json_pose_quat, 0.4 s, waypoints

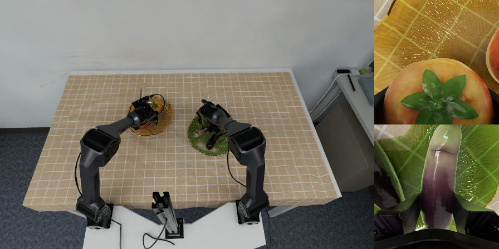R 398 -168 44, 26 -11 -96, 74 66 13, 41. L 427 158 48, 35 22 -91, 52 -85 0, 74. Camera -157 -43 954, 53 -2 -85, -3 -100 0
{"right": {"position": [0.398, -0.168, 0.044], "rotation": [0.145, 0.410, 0.900, 0.004], "gripper": 0.041}, "left": {"position": [0.427, 0.158, 0.048], "rotation": [0.060, -0.940, -0.265, -0.205], "gripper": 0.074}}

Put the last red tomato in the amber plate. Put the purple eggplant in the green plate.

{"right": {"position": [0.398, -0.169, 0.029], "rotation": [0.142, 0.406, 0.903, -0.002], "gripper": 0.055}, "left": {"position": [0.427, 0.154, 0.035], "rotation": [0.058, -0.942, -0.260, -0.206], "gripper": 0.102}}
